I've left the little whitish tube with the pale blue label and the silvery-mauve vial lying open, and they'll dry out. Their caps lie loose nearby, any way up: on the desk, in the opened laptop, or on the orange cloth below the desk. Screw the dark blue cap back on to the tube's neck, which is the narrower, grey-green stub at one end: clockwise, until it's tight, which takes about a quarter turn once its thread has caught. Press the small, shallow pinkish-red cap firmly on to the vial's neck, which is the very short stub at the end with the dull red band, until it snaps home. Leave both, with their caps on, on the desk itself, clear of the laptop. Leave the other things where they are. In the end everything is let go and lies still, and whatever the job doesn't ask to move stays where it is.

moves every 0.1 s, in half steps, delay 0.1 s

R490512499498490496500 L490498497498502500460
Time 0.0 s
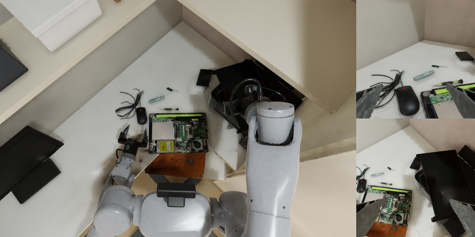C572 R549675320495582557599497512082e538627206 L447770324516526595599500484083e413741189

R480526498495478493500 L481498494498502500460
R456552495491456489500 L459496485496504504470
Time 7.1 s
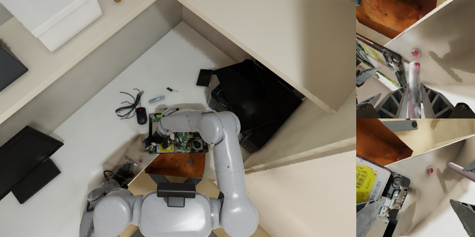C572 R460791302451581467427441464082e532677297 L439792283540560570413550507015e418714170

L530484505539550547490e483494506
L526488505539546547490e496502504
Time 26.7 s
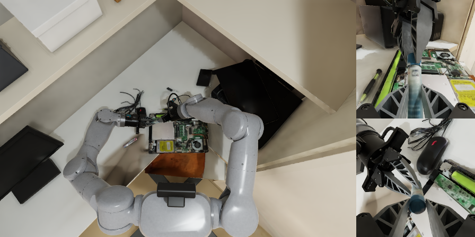C572 R472781336427568494554564554020e552681298 L468788334595530502504494400014e397735264

R500502496500500500518
R500500498500500500511
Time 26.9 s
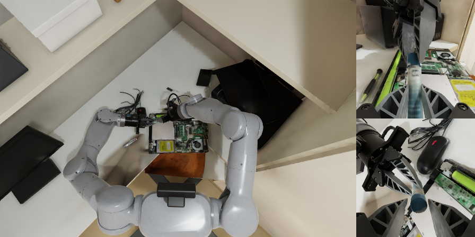C572 R471781335427568493554564554031e552681298 L468789335595530502504494400014e397735264

hold
hold
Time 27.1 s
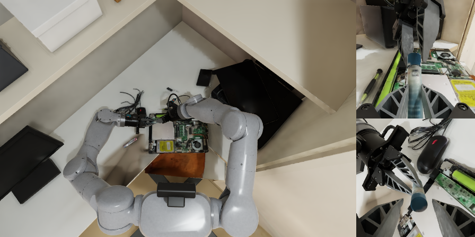C572 R472781335427568493554564554037e552681298 L468789335595530502504494400014e397735264

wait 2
R506494501
R512490501 L502500502
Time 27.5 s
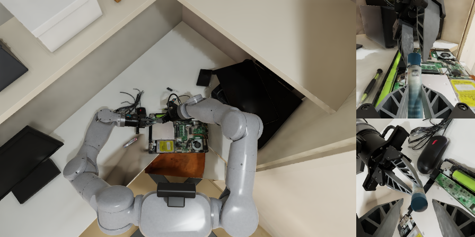C572 R472781335427568493554564554037e552680298 L468789335595530502504494400014e397735264

R528478505 L504498519499498508490
R540468505 L508494537498496516490
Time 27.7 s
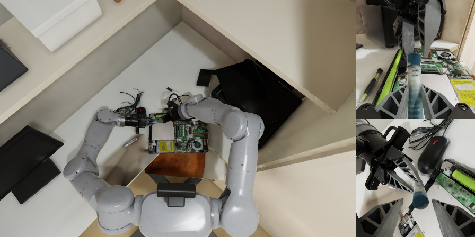C572 R473780335427567493554564554037e553679298 L468789335595531503505494400014e397735265

R543462507e512460487 L514488566499492528490
R541462507e510460487 L518488587498488538490
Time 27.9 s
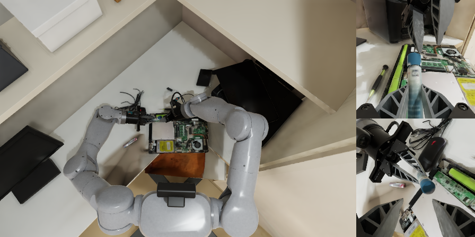C572 R477777335426567493554565554037e555676297 L468789340592539505508493401014e398734267

R531474508 L522490601497488542490
R522482505 L522500605497486544490
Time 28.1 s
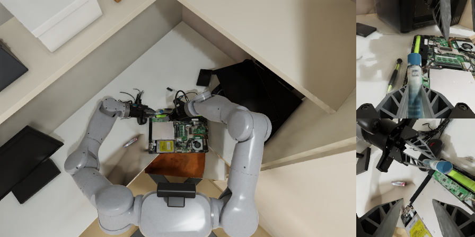C572 R480773336426567493554564554037e555673296 L469789350584553508514492401014e400731273

R512492501 L524512605499484544490
R506496501 L522522601499484544490
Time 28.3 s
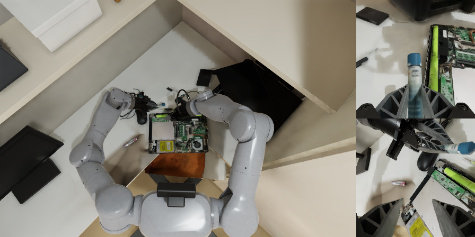C572 R482772336427568494554564554037e556671295 L471791361573567512522494403014e406728280

L521534583498488538490
L520540569498490532490
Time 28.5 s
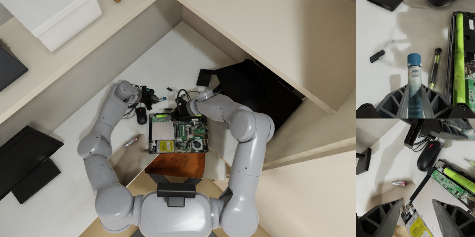C572 R482771336427568494554564554037e557671295 L472794370561578515528497404014e415726288

L513546542500492520490
L512544521499496508490
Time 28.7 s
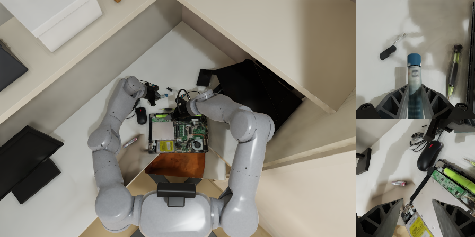C572 R482771336427568494554564554037e557671295 L474799376552584517531499405014e424724293

L499544506
L502534500
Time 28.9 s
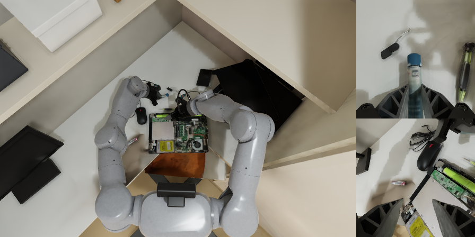C572 R483771336427568494554564554037e557671295 L474804378550585517533500405014e430724295

L502520500
Re488496501 L502512500
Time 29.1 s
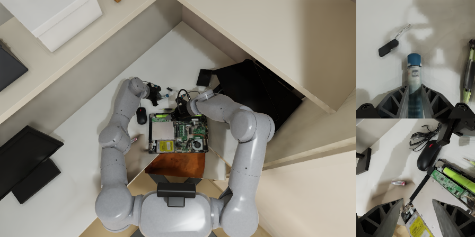C572 R483771336427568494554564554037e557671295 L474806378550585517533499406014e433725295

Re488496501 L502506500502500502525
L500500500502500502525
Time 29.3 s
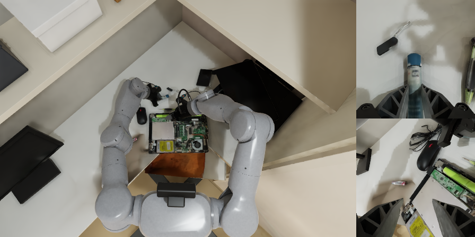C572 R483771336426567493554564554037e556671295 L474807378550585517533500406017e434725296

L500490498500502500518
L498482498
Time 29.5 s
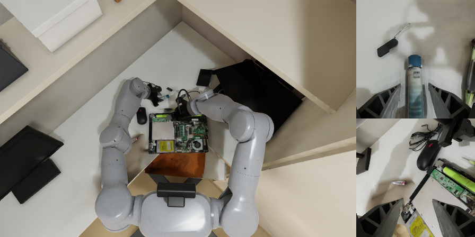C572 R483771336427568493554564554037e556670295 L475807378549585517533500406037e433725295

L500458500
L500440502
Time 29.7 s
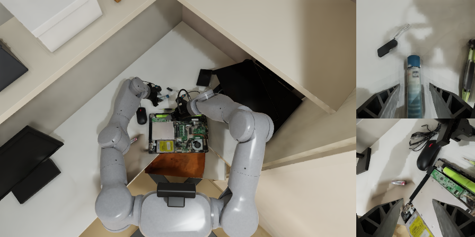C572 R483771336427568493554564554037e556670295 L474805378549586517533500405038e431725295

L500430504
L500430502
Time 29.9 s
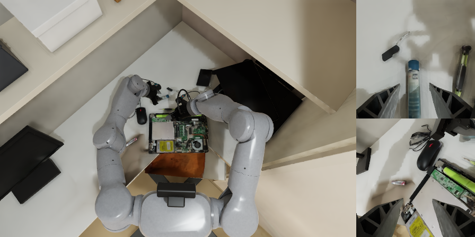C572 R483771336427568493554564554037e555670295 L474798378549586516533499405038e427723294

L502446502
L502464502
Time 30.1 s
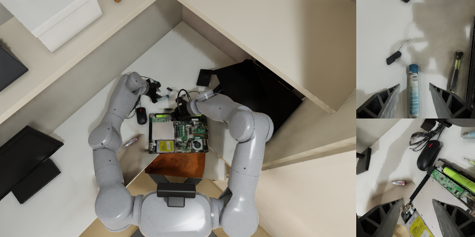C572 R483771336427568494554564554037e555670295 L474792378549585517533500405038e423721294

L500484500
L500494502
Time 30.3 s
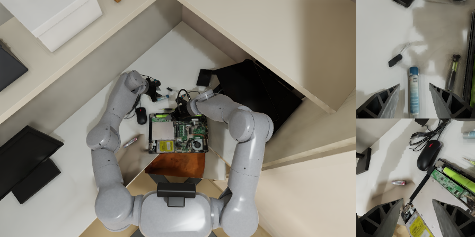C572 R483771336427568494554564554037e555670295 L474789378549585517532500405038e422720294

hold
hold
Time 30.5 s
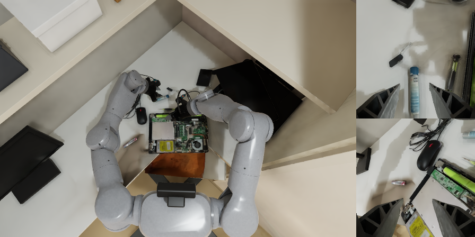C572 R483771336427568494554564554037e555670295 L474789378549585517533500405038e422720294

hold
hold
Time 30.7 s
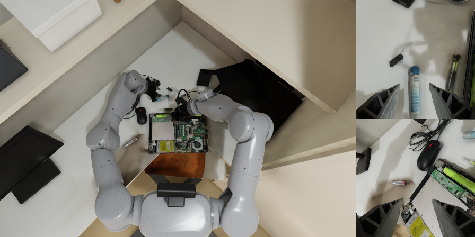C572 R483771336427568494554564554037e555670295 L474789378549585517533500405038e422720294

hold
hold
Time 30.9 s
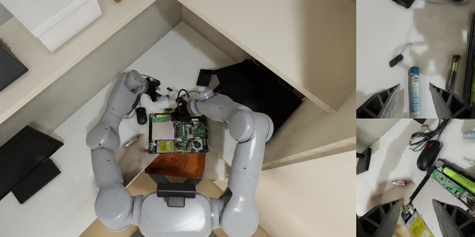C572 R483771336427568494554564554037e555670295 L474789378549585517533500405038e422720294

hold
hold
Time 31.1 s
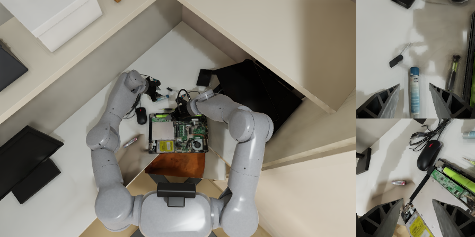C572 R483771336427568494554564554037e555670295 L474789378549585517532500405038e422720294

hold
hold
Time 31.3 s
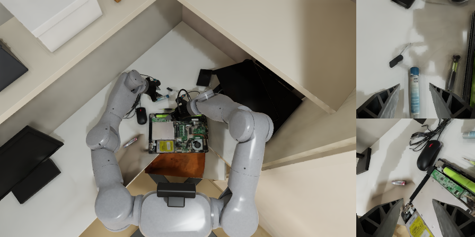C572 R483771336427568494554564554037e555670295 L474789378549585517532500405038e422720294

hold
hold
